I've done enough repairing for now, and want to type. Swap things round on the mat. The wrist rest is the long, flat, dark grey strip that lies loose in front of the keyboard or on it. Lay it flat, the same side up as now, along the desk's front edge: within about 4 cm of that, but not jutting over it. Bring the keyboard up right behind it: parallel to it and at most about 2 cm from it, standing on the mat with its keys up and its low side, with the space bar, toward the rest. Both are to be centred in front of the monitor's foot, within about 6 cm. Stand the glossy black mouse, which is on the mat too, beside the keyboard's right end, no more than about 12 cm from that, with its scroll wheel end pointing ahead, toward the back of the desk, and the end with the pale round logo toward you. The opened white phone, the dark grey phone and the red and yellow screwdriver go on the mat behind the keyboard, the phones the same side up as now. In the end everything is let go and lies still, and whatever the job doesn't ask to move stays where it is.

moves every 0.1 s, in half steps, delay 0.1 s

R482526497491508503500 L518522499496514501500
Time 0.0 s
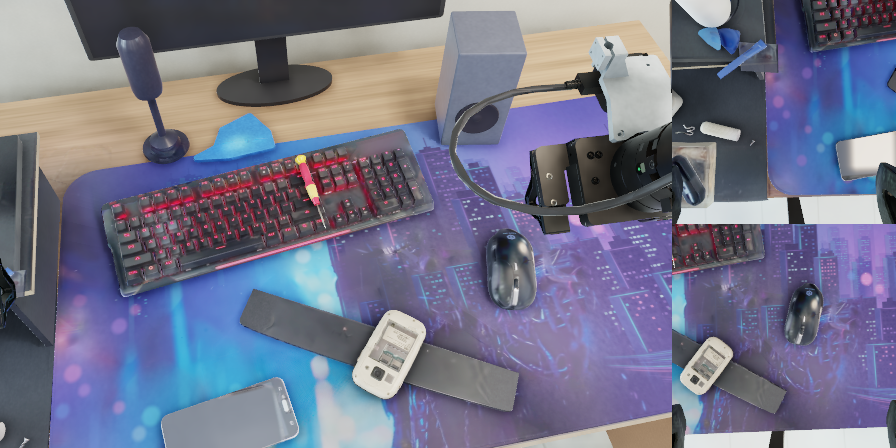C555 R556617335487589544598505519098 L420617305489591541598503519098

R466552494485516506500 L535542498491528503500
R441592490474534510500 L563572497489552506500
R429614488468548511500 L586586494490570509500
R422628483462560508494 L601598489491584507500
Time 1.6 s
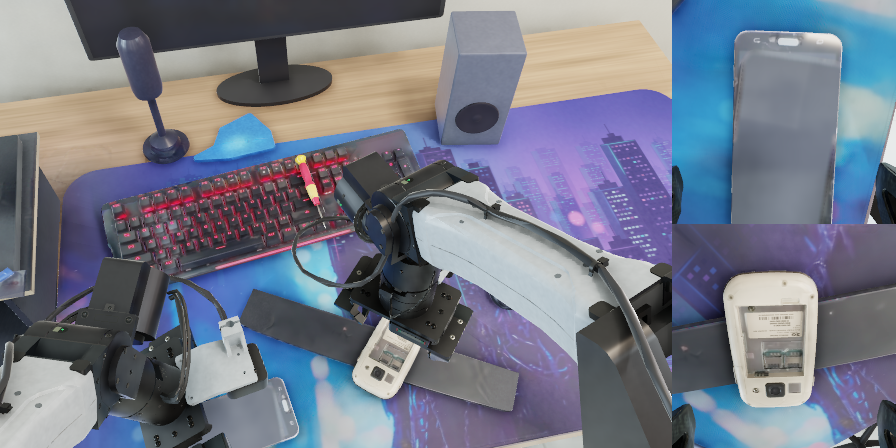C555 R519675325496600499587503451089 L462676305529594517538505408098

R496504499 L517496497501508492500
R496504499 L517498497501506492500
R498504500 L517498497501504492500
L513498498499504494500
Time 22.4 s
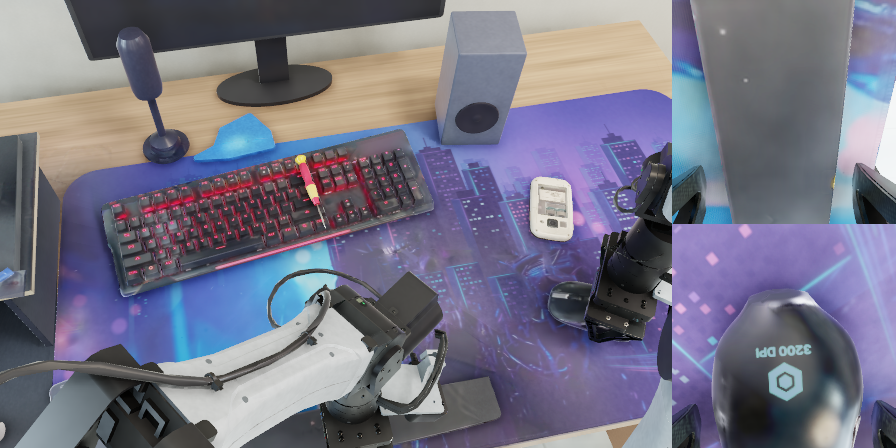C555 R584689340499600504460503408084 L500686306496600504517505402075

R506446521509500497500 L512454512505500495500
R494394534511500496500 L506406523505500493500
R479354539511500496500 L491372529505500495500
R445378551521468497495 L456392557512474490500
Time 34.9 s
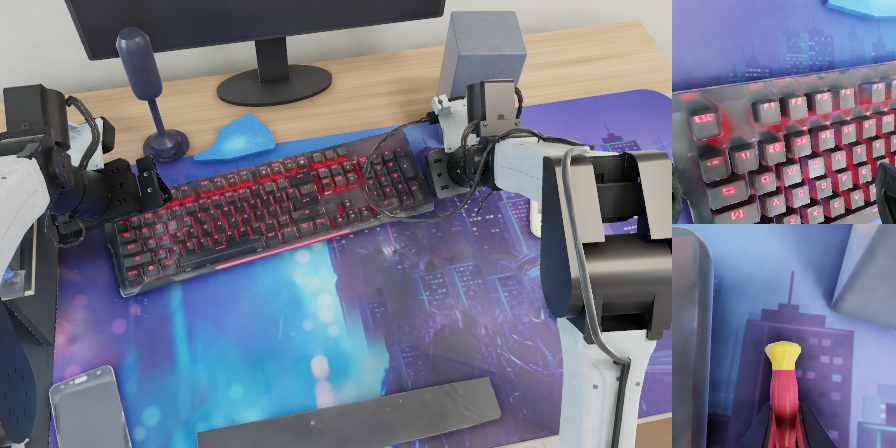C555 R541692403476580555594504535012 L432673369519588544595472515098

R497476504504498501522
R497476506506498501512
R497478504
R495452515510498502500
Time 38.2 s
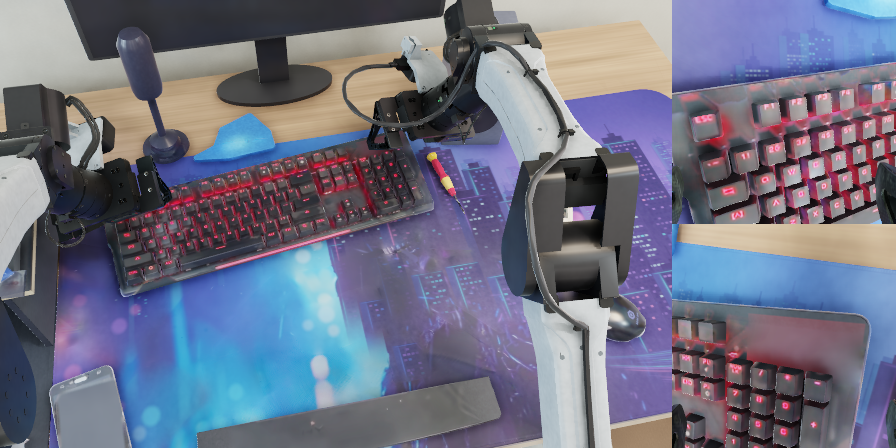C555 R523676404451584523582536544098 L432673370518587545595472515098

R500562488492500499500 L475552478
R496554487494500499500 L483552481
R494550487 L495554483494502497500
R496536485494500499500 L507556485494504497500
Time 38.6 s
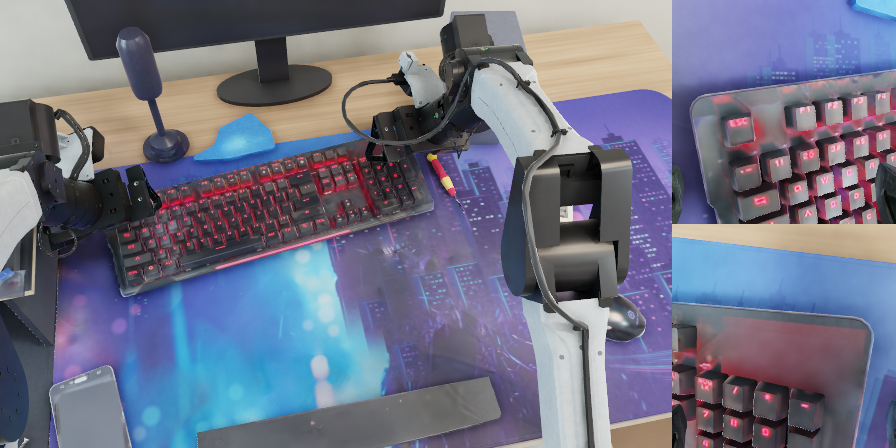C555 R522683404451584523582536544098 L428677369517587546595473516098

R498520487 L511554486494504497500
R501510492 L510542488494504497500
R503510492 L508530487494504497500
R503508492 L506522487496504497500
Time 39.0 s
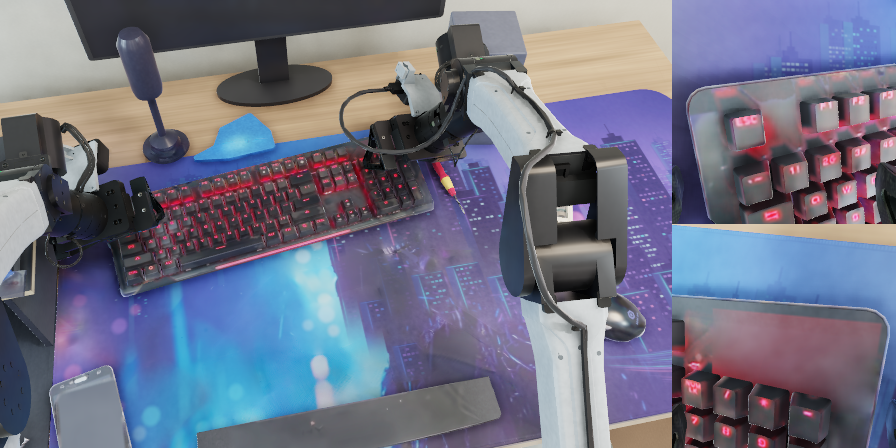C555 R522686404451584522582536544098 L428682369517588545595473517098

R503508492 L508518487
R503508492 L508518487
R501504496 L508518487
L508512491
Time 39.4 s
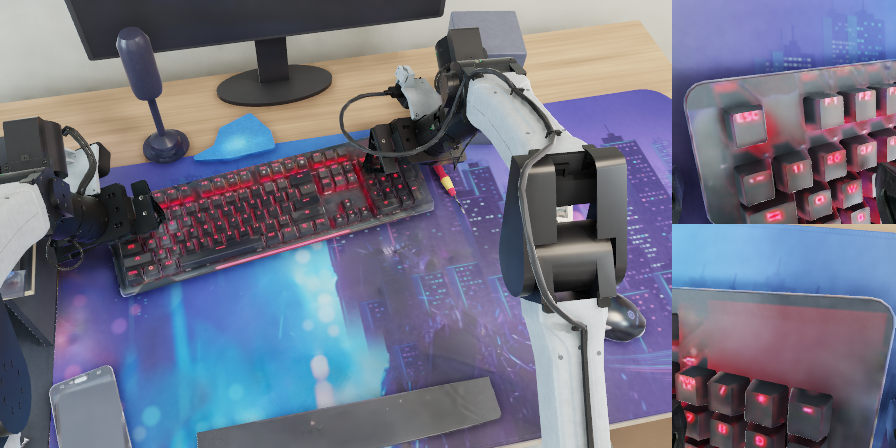C555 R522687403451585521582537543098 L428683368517588545595473516098

R502496502 L507506495
R502496502 L504504499
R502496502
R502496502
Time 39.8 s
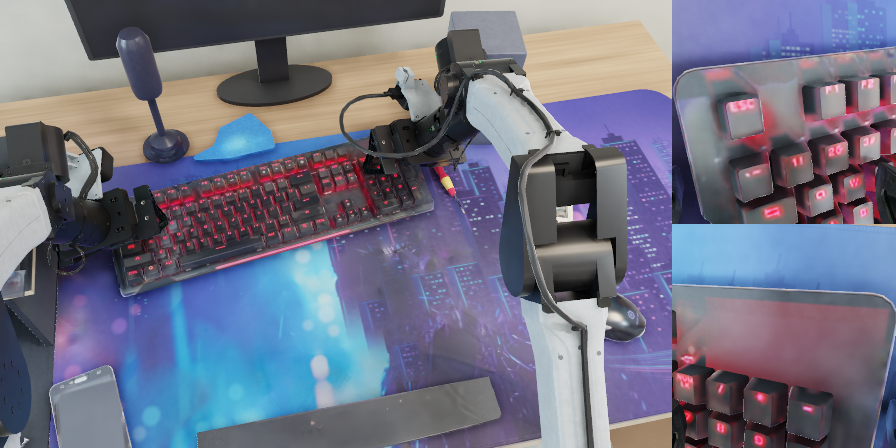C555 R522688402451585521582537543098 L428684367518588544595472515098

R502496502
R502496502
R502496502
R502496502
R490496498500498500500 L510500502
R479496494 L519498505500500498500
R456492484497492508500 L539492507502506490500
R436490473493486515500 L563488509505512485500
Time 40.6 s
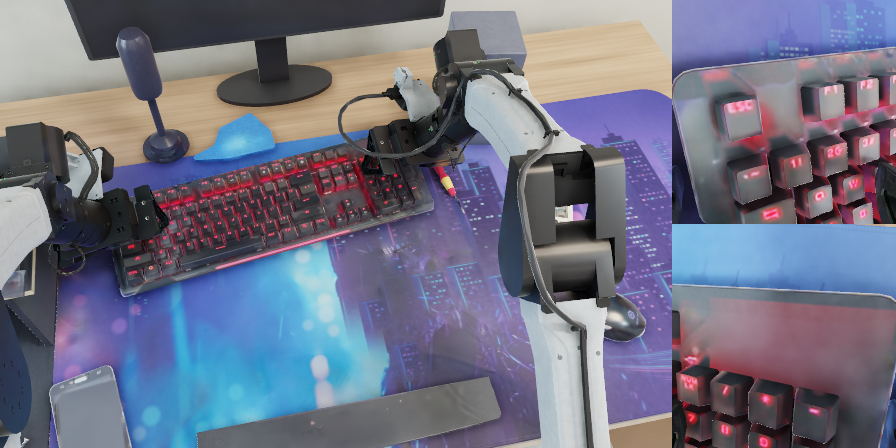C555 R520688402451585520582537544098 L429684368519588544595472515098

R421486464490480523500 L582480508508516479500
R399480452487474530500 L594474508508518475500
R379468449488470536500 L612458511513524470500
R361456446489464543500 L627442516518530467500
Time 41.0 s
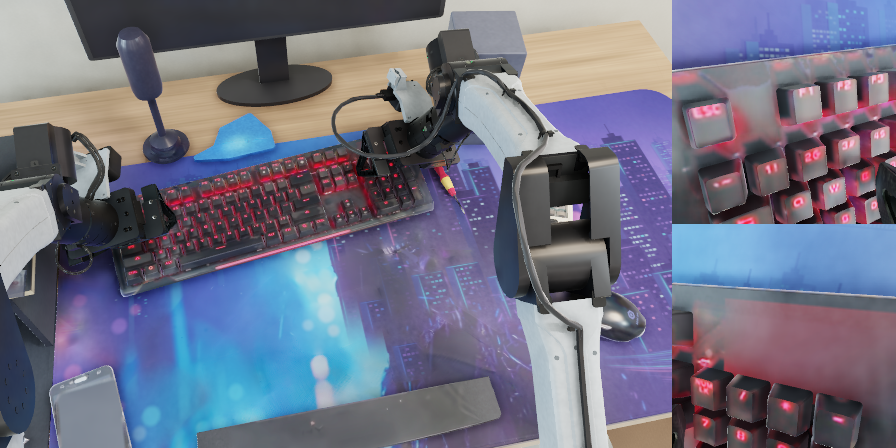C555 R519688402451585519582537544099 L431685368521587545594470513098

R356444451494462546500 L628428522524532468500
R351430456502460549500 L631414527528536468500
R353410457504460549500 L631394527529538471500
R354392455506460550500 L631374527531538471500
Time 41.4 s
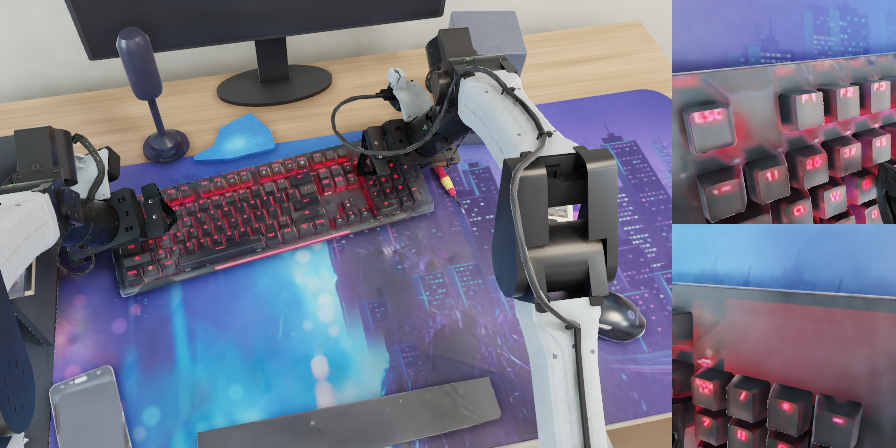C555 R519687401451586517582538543099 L431685369521586547594469515099

R365394434506462550500 L636376501527540470500
R377400410504466549500 L642380478524540468500
R393404380500468549500 L647386450522542467500
R406408362496472546500 L651390439522542465500
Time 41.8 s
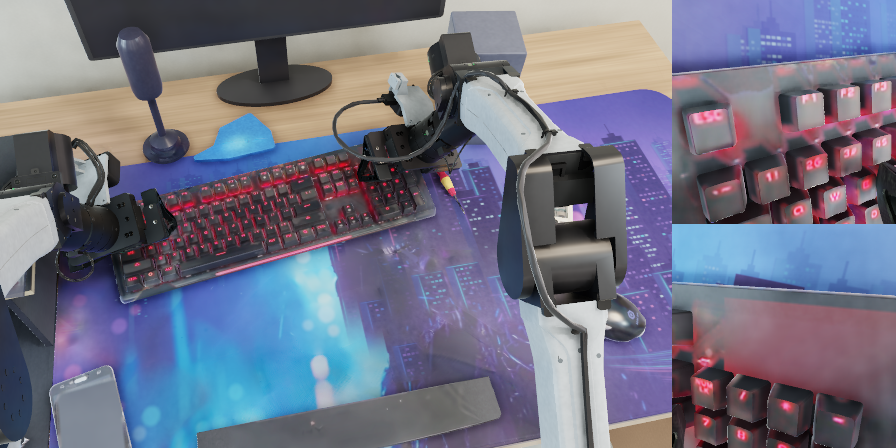C555 R520687397451586517582538543099 L432685365521587545594469515099

R414410363498474546500 L651394437524544466500
R421410369500476547500 L650396441528544466500
R428412374502476547500 L652396445528544466500
R435416379502478545500 L652398445528546466500
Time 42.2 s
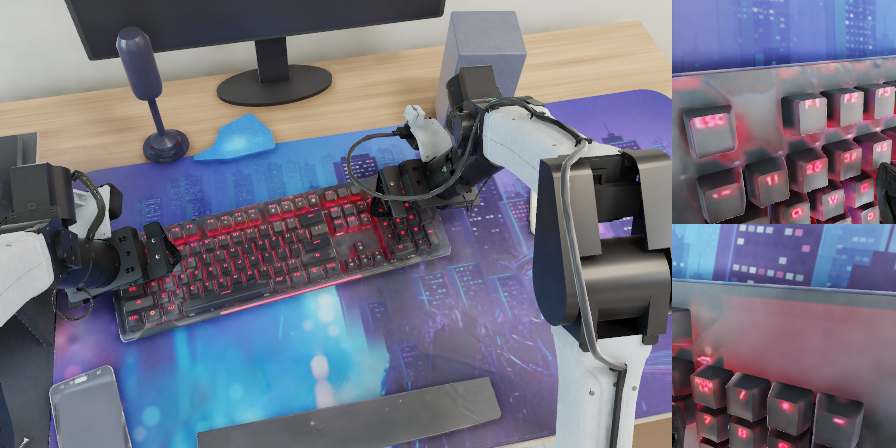C555 R525687380451586516583539540099 L436684351523587543594468515099

R443420385504478545500 L654402443528546466500
R449426386504478545500 L653406445528544466500
R454430389504478545500 L655408446526544466500
R458434391506478546500 L657410446524542466500
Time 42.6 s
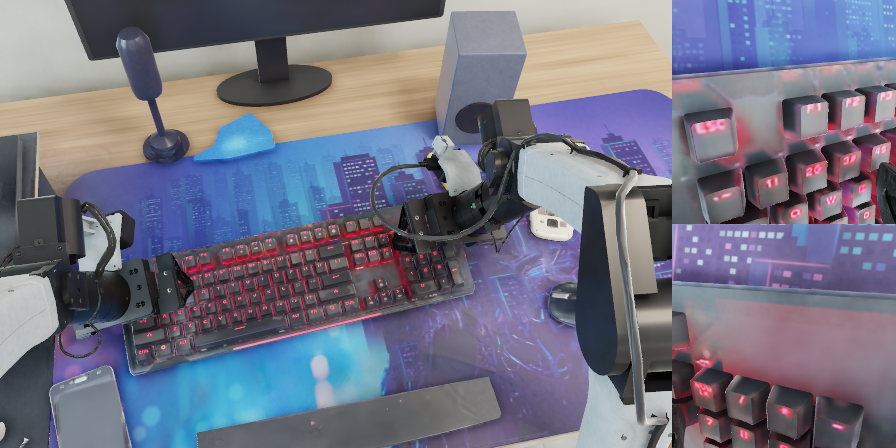C555 R532685365452586517584540536099 L442682340524587543594469510099

R461438394506478546500 L657412448524540466500
R465440399506478546500 L657412448525540464500
R464442403506478546500 L652414451523540463500
R461446406506480546500 L649414450521538461500
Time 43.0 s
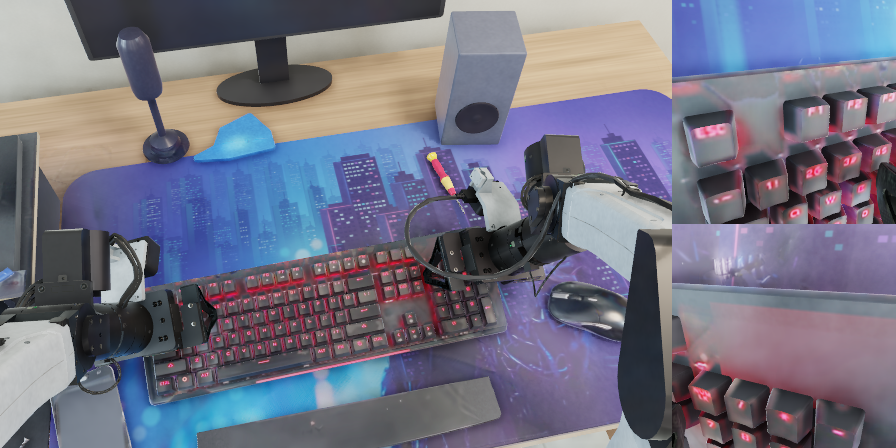C555 R541684352453586519586540532099 L451681330525586544595469505099

R453454417506480546500 L641424459521538461500
R445462428506480548500 L631430468521536463500
R431476443504478547500 L620446476517534462500
R421486452502478547500 L609458480511534461500
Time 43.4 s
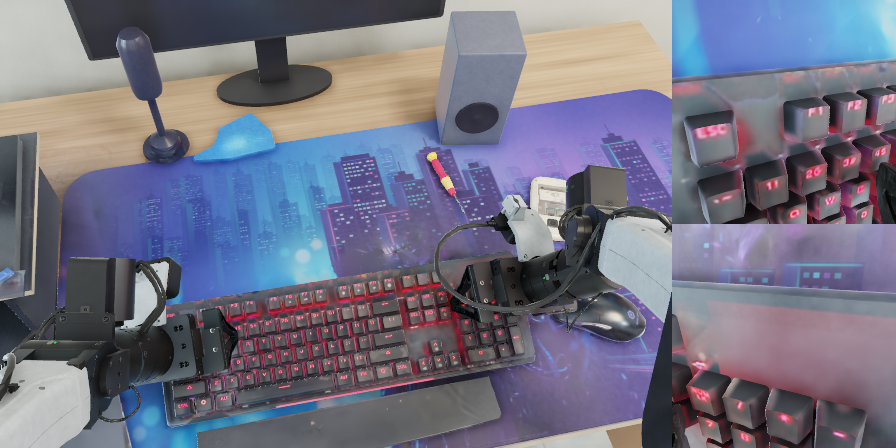C555 R548684342453586520587540529099 L457681324526585545595469502099

R419486462502478545500 L596462484508530465500
R423484466501480543500 L588466485503528468500
R439482479504484533500 L567472489502524476500
R454484494510488524500 L548478494501518484500
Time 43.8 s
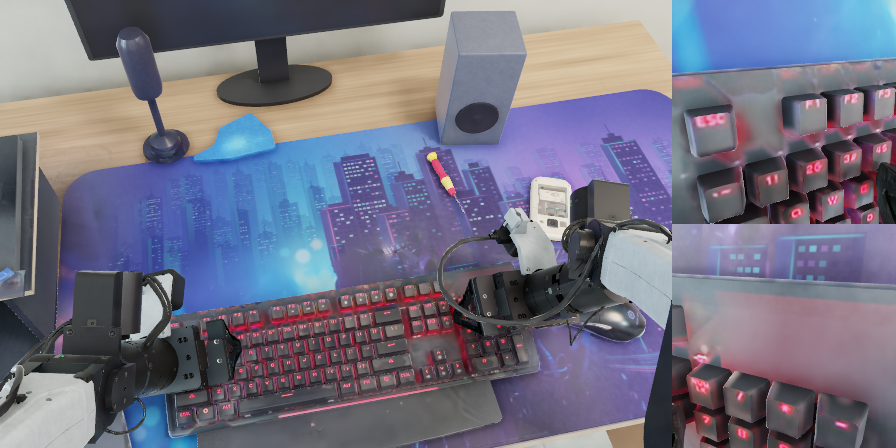C555 R549687340453586520586540530099 L457684321526586544595469504099

R473484505513492517500 L531484495499512492500
R490484512515498507500 L513488498498508498500
R505482519516500501500 L498490502499502504500
R521482520515504493500 L483488505500498510500
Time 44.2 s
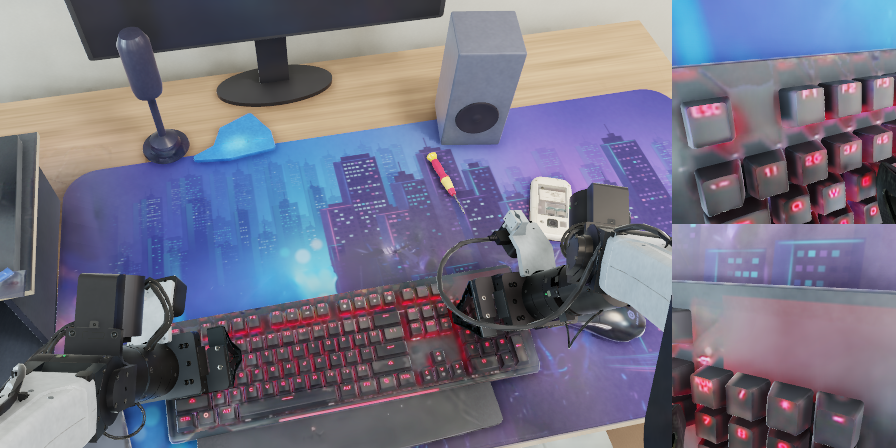C555 R549687341453585522586539532099 L457685319526588540595470504099

R518486511511504494500 L484488509502496511500
R515486507509502493500 L485484514505496509500
R510490502505502497500 L487484514505496509500
R510490502 L485484514505496509500
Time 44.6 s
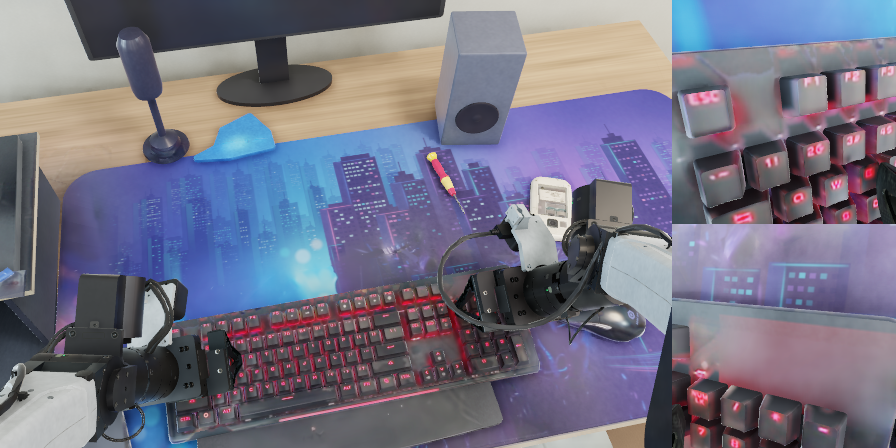C555 R549686343455585526587536533099 L457686318526588539595470504099

R508490501 L485484516505496509500
R508490501 L485484516505496507500
R506492501 L489484514505498507500
R504496499 L494488511506500503500
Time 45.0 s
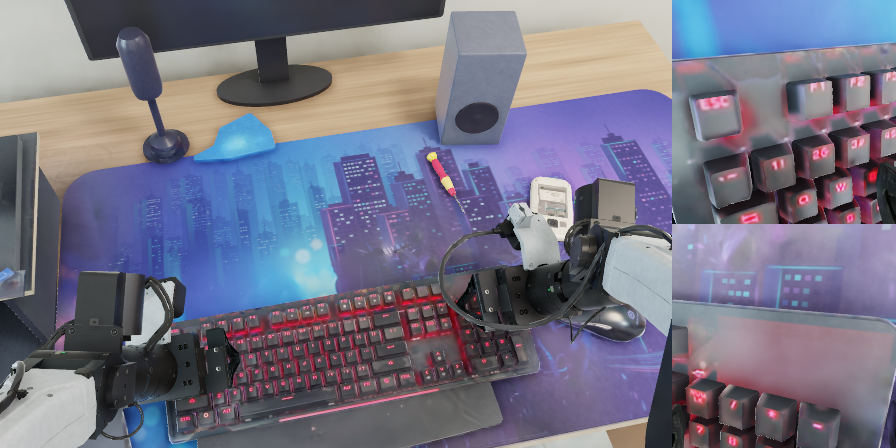C555 R550686343455585527588536532099 L456685319524589539596472505099

L499488508
L501490506
L503490505
L503490505
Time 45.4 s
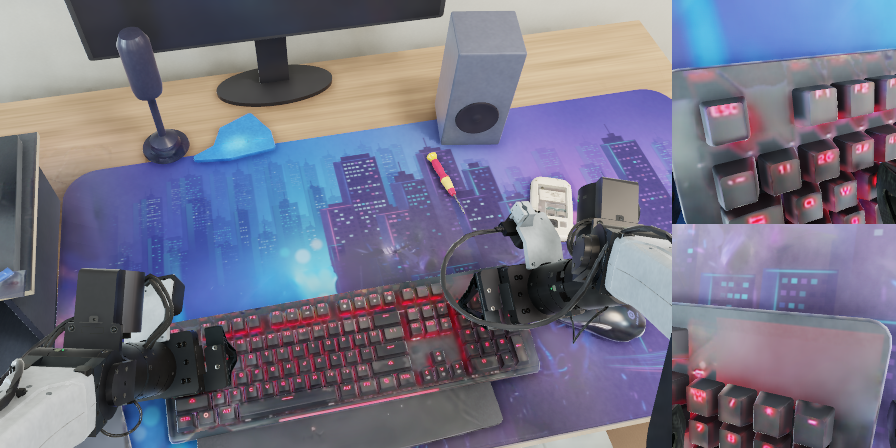C555 R551685344456585528588535533099 L456685319522589540596474505099

L503492505
L501496504
hold
hold
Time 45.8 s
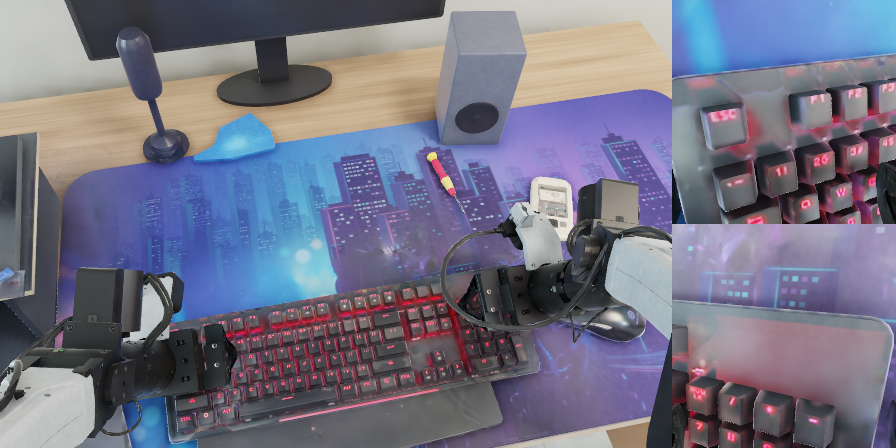C555 R551685343456585528588535533099 L456684320522589541596474504099

hold
R504488501
R508476501
R505444517506500499500
R503416541516500499500
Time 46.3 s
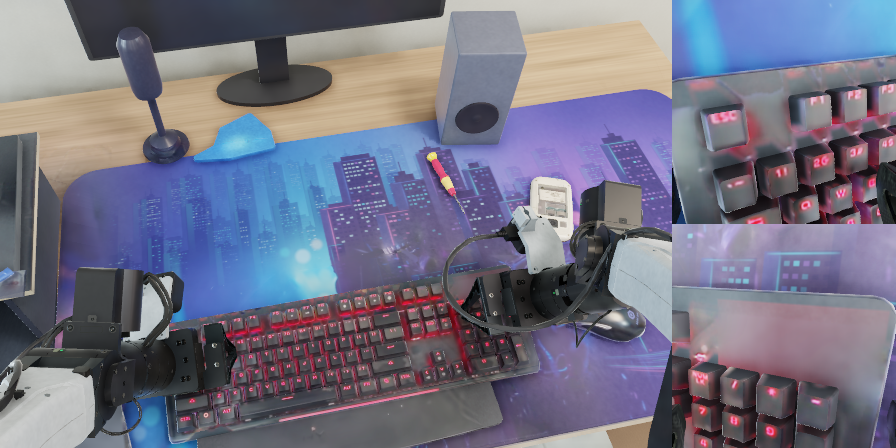C555 R551685341455586525588537531099 L456684320522588541596474504099

R524392547518486487500
R541386531512474476500
R576424521509448457500
R600460519508428441500
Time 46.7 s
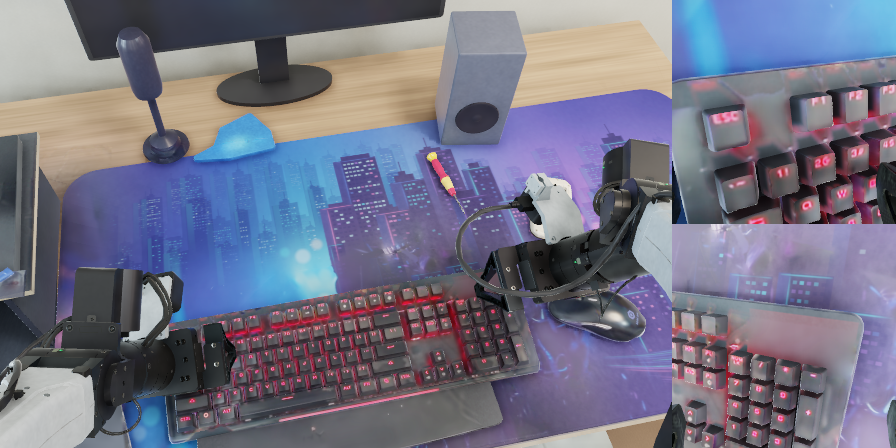C555 R555670343458588523587531538099 L455684320522588541596474504099

R622496511499412435494
R635518503489402433494
R630524502482398438495
R617528502480398442500
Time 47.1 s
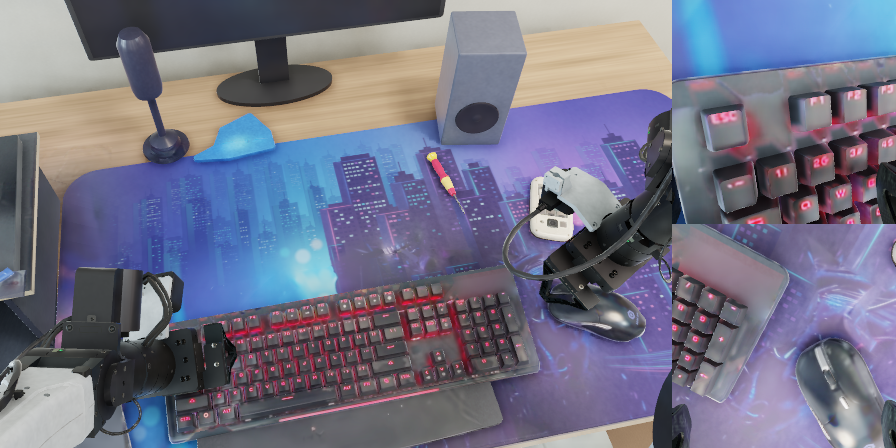C555 R572667343479597508572510569093 L456684320522588541596474504099

R591536503483424458500
R573542502488450474500
R548530506493474485500
R525518508495486491500
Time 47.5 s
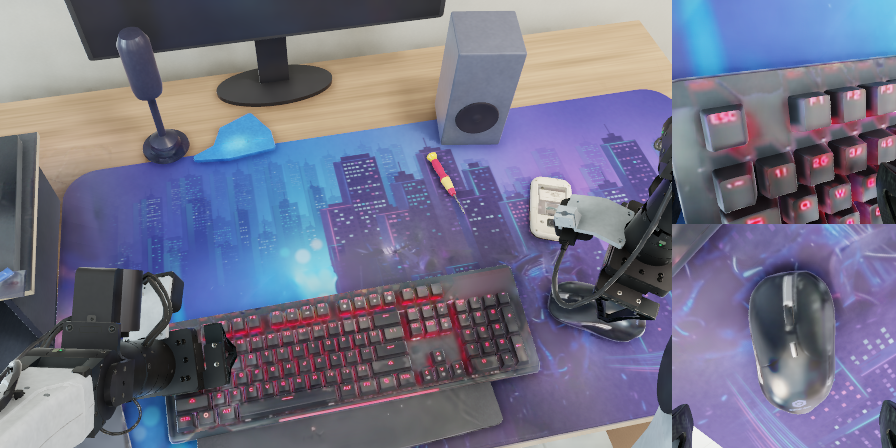C555 R585672343497600496545505589091 L456684320523588541596474504099

R511512508497492495500
R507512509
R507512509
R505512509
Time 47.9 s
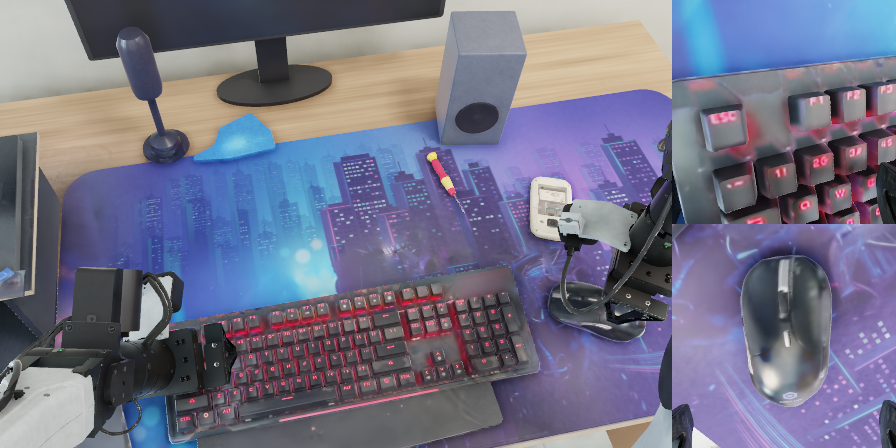C555 R587673343499600495541505591091 L456684320523588541596474504099

R503508509
R503502509
R503496509
R503494509
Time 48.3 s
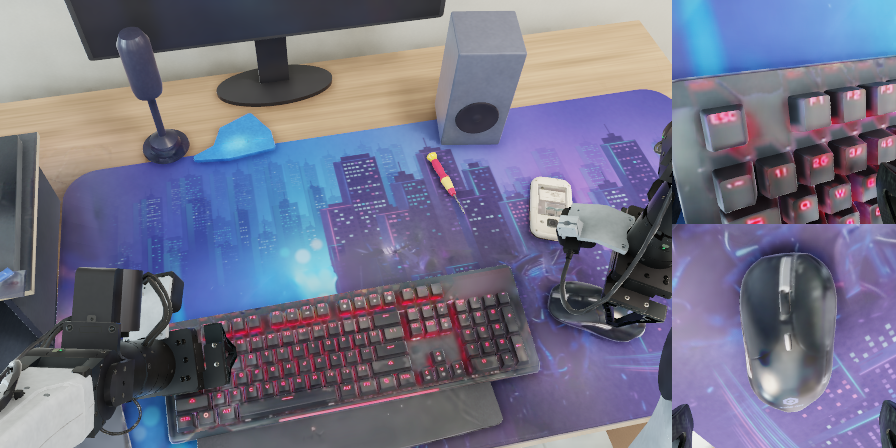C555 R587675343499600493541506591091 L456684320523588541596474504099

R501496506
hold
hold
hold
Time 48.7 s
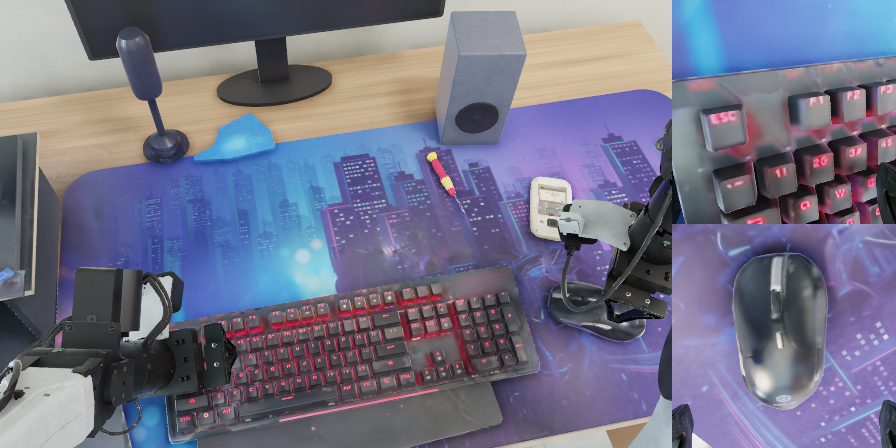C555 R587674344500600494541505591091 L456684320523588541596474504099

R492526499
R486554498
R484576487
R480586474489500506500
R484580477489502506500
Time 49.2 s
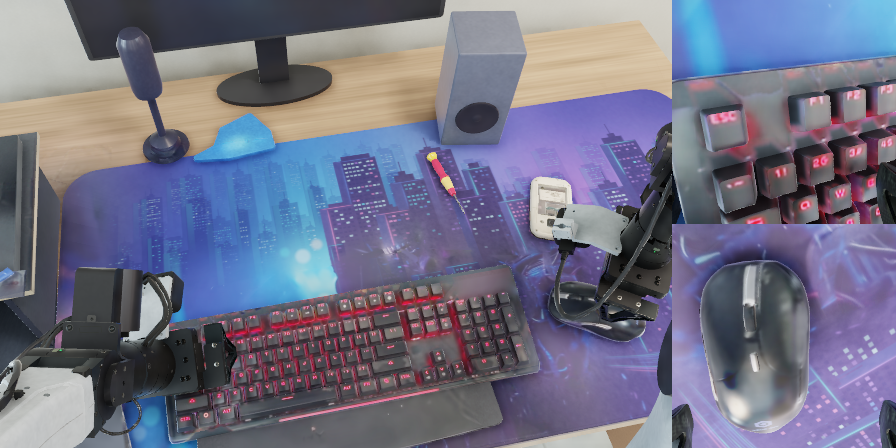C555 R588680347501600499540500592091 L456684320523588541596474504099

R486570477491502505500
R486548475491502505500
R486530475491502505500
R488518478493502503494
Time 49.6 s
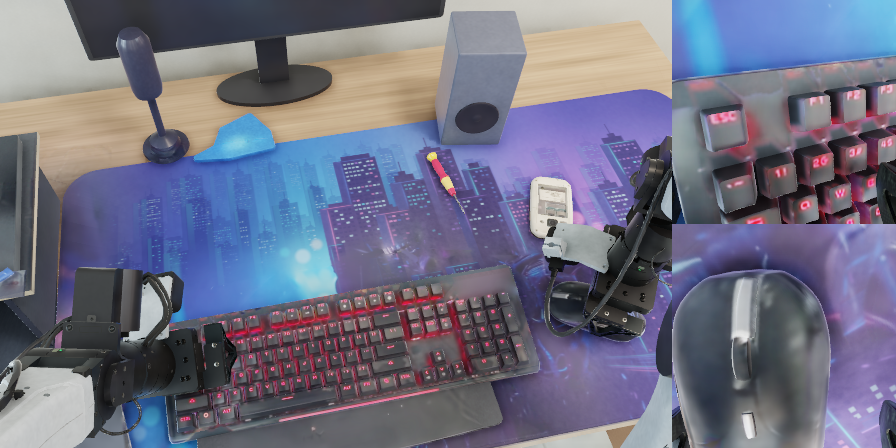C555 R588689346501600497540502592091 L456684320523588541596473504099

R487516480493502503494
R488516478493502503488
R487514480493502503488
R489510484493502503488
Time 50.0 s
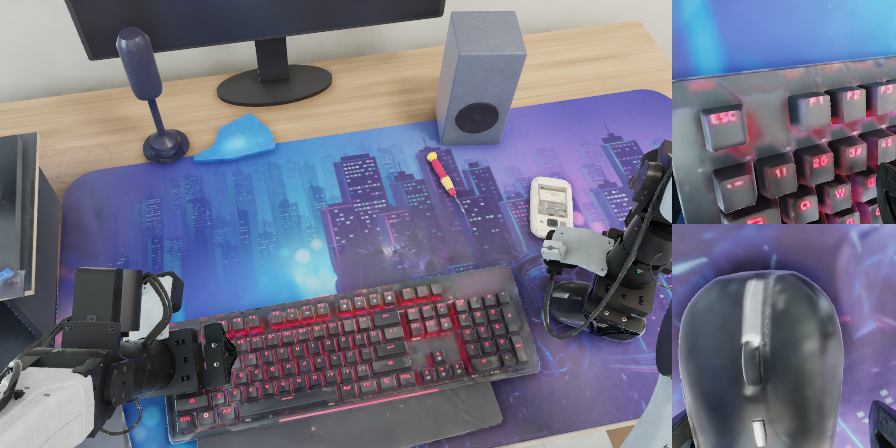C555 R587690345500600496540503592078 L456684320523588541596473504099

R493504491498502502488
R495504493498502502488
R497502495498500500488
R498500500500500500488
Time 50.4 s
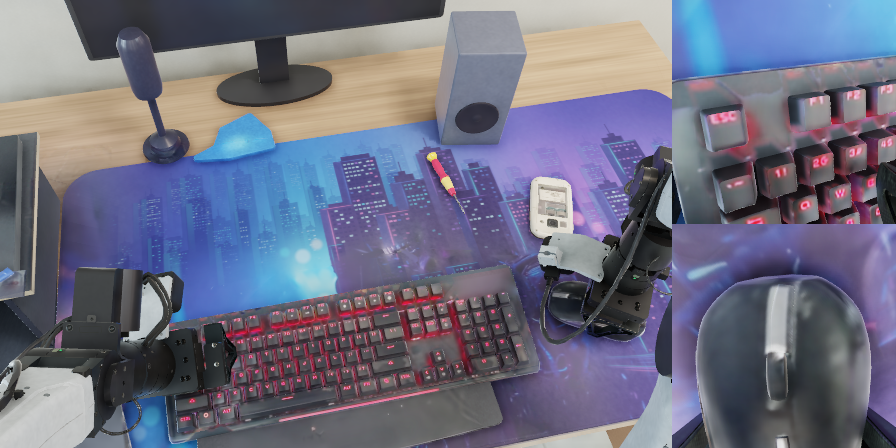C555 R586691344500600495541505591063 L456684320523588541596473504099

R498500500500500500494
R501478504500506500494
R502454511500510500494
R502444514502540500504
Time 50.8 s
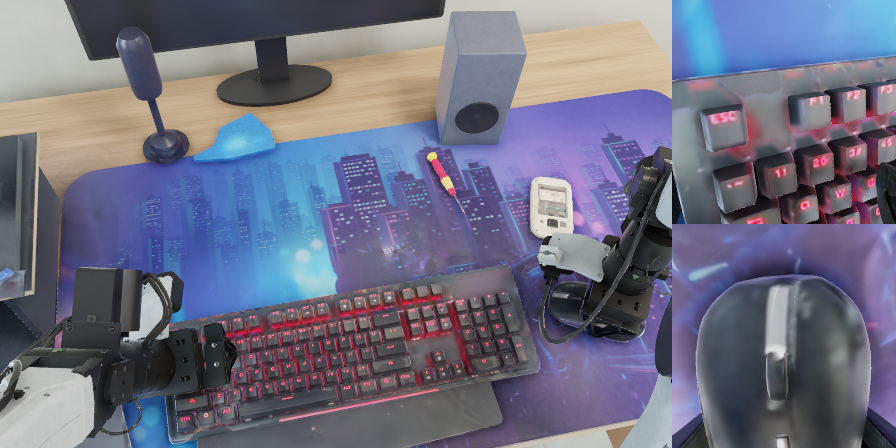C555 R586691342499600492542507591062 L456684320523588541596473504099

R507438532509568495500
R499450530511592494500
R491458527511604494500
R490472525511604494500
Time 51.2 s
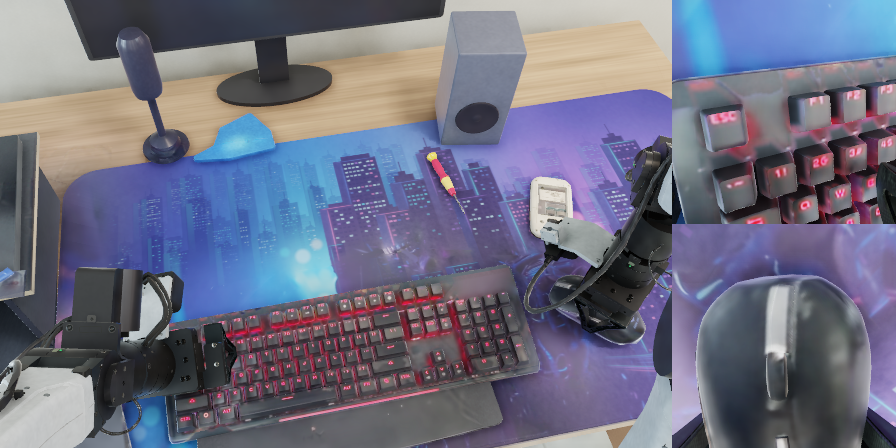C555 R585687342496599489567510573062 L456684320523588541596473504099

R494482521511602494500
R501490518511588494500
R504498515511574496500
R503506509509548497500
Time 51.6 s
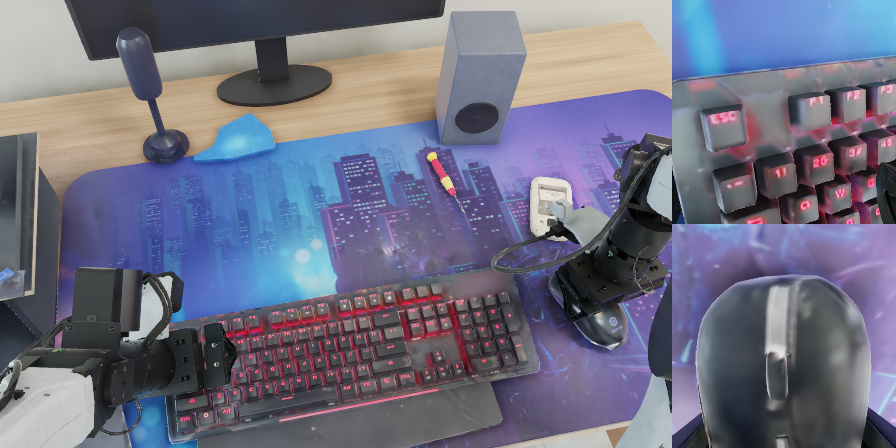C555 R583688342495600492594507535062 L456684320523588541596473504099

R503514509507528497500
R503506507506514499500
R503500507504506499500
R503496507
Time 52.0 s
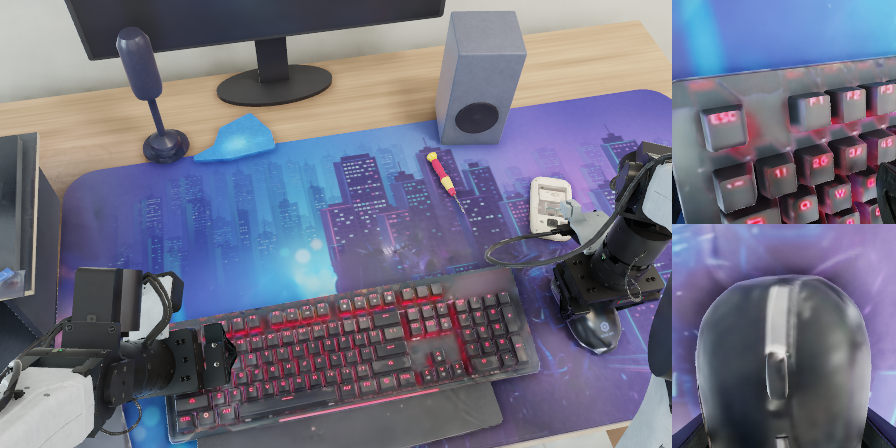C555 R583690342495600494598506520062 L456684320523588541596473504099

R503494509
R503494509
R505494509
R503494509
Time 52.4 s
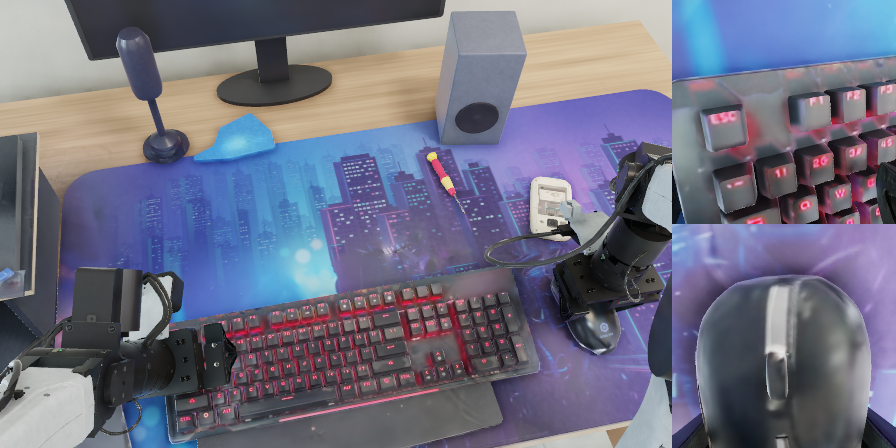C555 R583690342495600494598506519062 L456684320523588541596473504099

R503496507
R503496507
R503496505
R501496504
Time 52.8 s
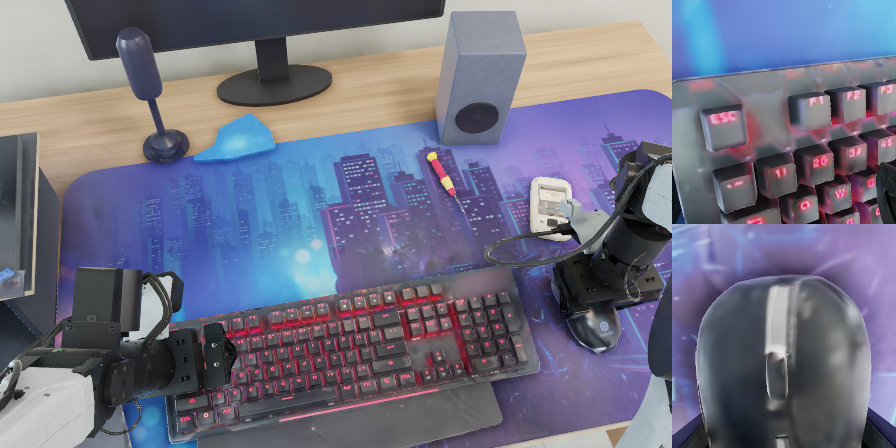C555 R583690343496600495598505519062 L456684320523588541596474504099

R501496504
R501496504
R501496504
R501496504
R502496502
R502496502
R502496502
R502496502
R502496502502500500522 L496488499
R502494502502500500522 L492476499
R502494502502500500513 L496446511504500501500
R502496502 L502420527513500498500
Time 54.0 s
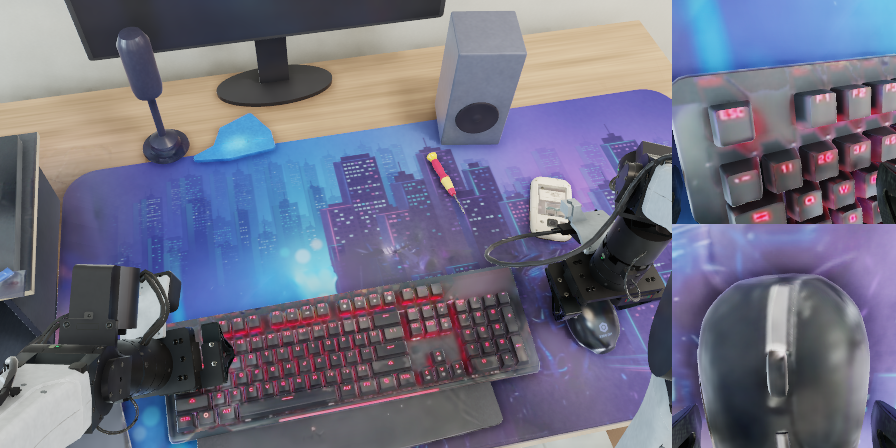C555 R583690343496600495598505519083 L455683320522589539596474505099

R506464515506500499500 L480392509511492506500
R507434528511500496500 L455382476502482514500
R504396558513506496500 L409420440495464530500
R497376575511514498500 L373458423493452541500
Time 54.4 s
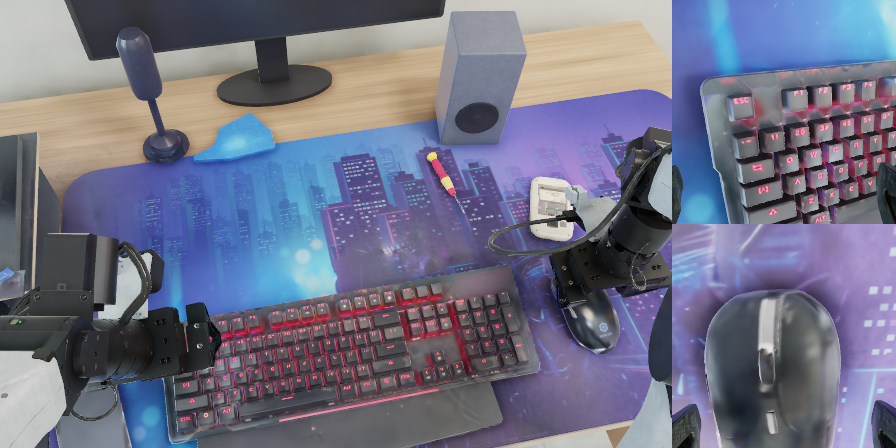C555 R584684346497600499598503519084 L452668318518591538597477509099

R489416622512534500500 L361514409488446547500
R482472653511548504500 L366552406486446546500
R476540654502558511500 L404574423486462534500
R474570640498562514500 L434572446492476523500
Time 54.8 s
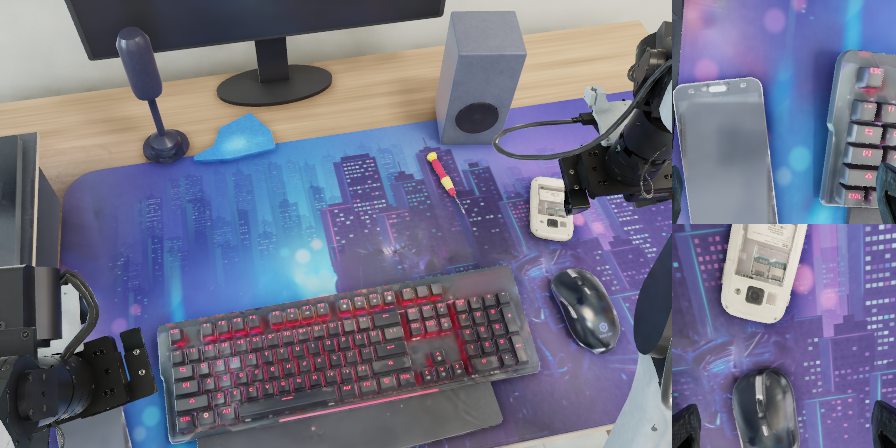C555 R584665369500599513600499506084 L434668306491593536594496533099

R481574600496548510500 L465546468496488511500
R485576562495534507500 L482526473495494507500
R492560523491520505500 L491510482497498506500
R495546505491512505500 L493508485497498506500
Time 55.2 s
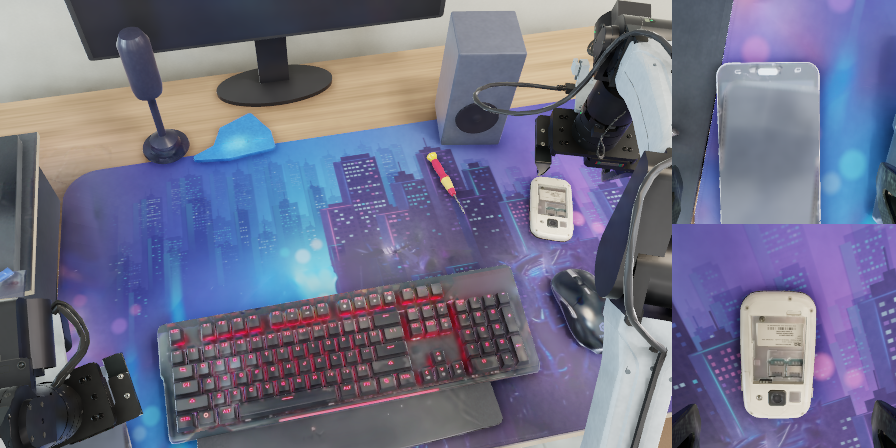C555 R582673386499599514599503486084 L429675302484593534592502540099

R494536499491506503500 L493508485497498506500
R494532497491504503500 L493510485497498506500
R494534497491502503500 L494508487
R495536495491502503500 L495506491
